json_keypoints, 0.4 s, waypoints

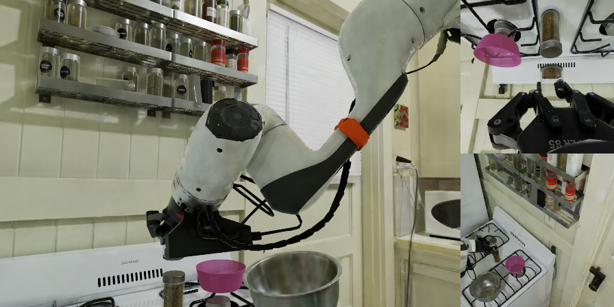R 637 263 162, 81 -16 -57, 19 98 -1, 42. Camera 61 538 278, 81 -58 9, -58 -81 1
{"arm": {"points": [539.3, 282.0, 230.0, 630.8, 232.6, 162.3, 642.3, 293.9, 162.0]}}

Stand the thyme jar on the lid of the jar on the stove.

{"arm": {"points": [537.4, 282.3, 214.8, 632.4, 252.2, 146.9, 636.8, 275.1, 146.9]}}
